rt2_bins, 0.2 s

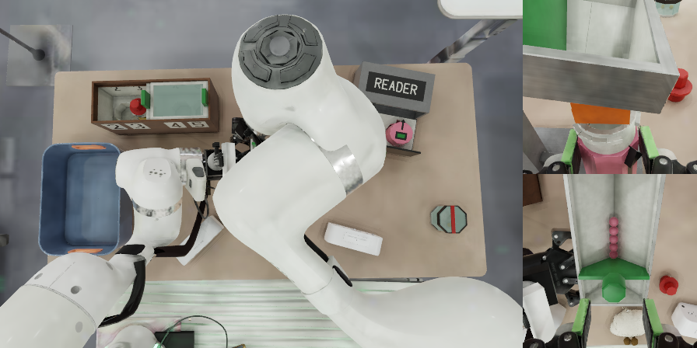R 573 -17 266, 0 0 -100, -4 -100 0, 43. L 547 -9 77, 6 -93 -36, -100 -6 0, 49. Camera 457 -1 845, 8 1 -100, -2 -100 -1

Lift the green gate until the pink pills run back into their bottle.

0 130 129 117 128 128 128 120 128 128 128 128 128 128 226
